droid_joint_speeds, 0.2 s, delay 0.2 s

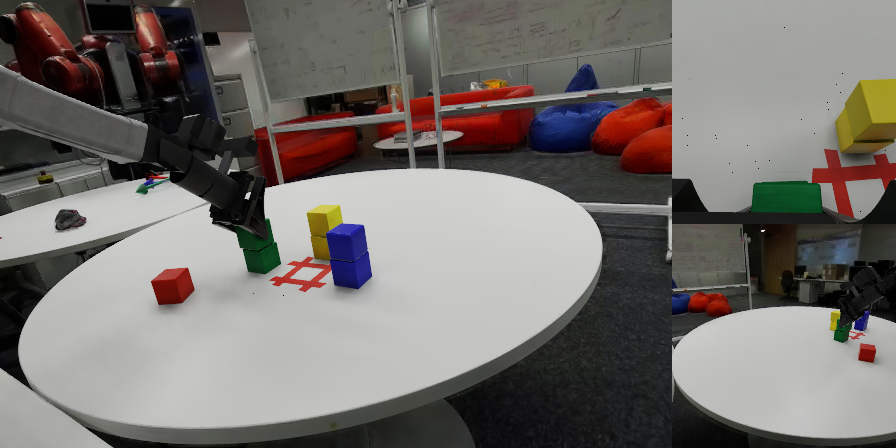R joints 1 123 92 -12 2 2, 552 8 77, 73 -2 -68, -3 -100 1, 47. Camera 45 -583 328, 75 57 -32, 55 -82 -16

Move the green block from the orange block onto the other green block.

[0.00, 0.00, 0.01, -0.01, 0.01, 0.00, 0.97]
